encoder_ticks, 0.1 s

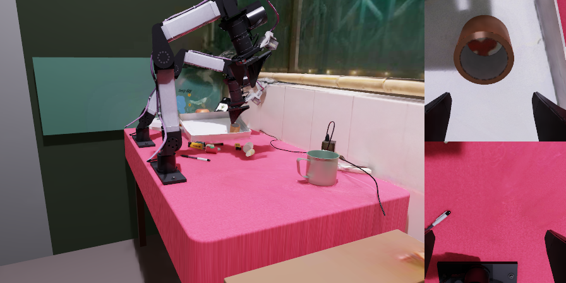R joints -11 86 111 -88 -5 -10, 273 -275 300, 45 0 -89, -1 -100 0, 87. L joints -17 122 108 -62 -10 9, 429 141 98, 28 10 -95, -38 -90 -21, 62. Camera -227 -1187 357, 37 90 -25, 93 -38 0
1919,3025,3307,1046,1989,1938,87,1860,3431,3278,1342,1929,2152,62

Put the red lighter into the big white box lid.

1919,3025,3307,1046,1989,1938,87,1799,3282,3123,1364,1992,2072,47
